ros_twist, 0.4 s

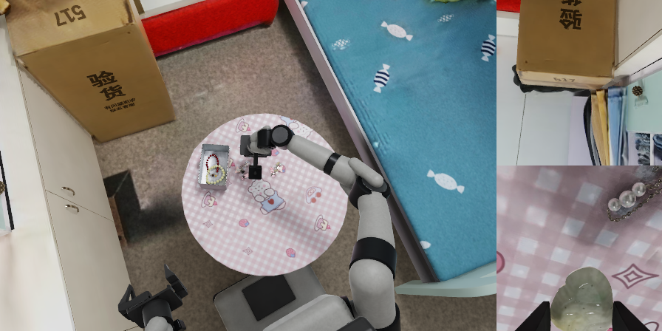R 539 -170 67, 16 -8 -98, 50 86 2, 30. L 281 259 378, 78 -1 -62, -3 100 -4, 89. Camera 159 65 1291, 27 -15 -95, -48 -88 0

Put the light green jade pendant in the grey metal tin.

right_twist: {linear: {x: 0.000, y: 0.000, z: -0.001}, angular: {x: 0.00, y: 0.00, z: 0.00}}
right_gripper: {position: 0.022}
left_twist: {linear: {x: 0.000, y: 0.000, z: 0.000}, angular: {x: 0.00, y: 0.00, z: 0.00}}
left_gripper: {position: 0.089}
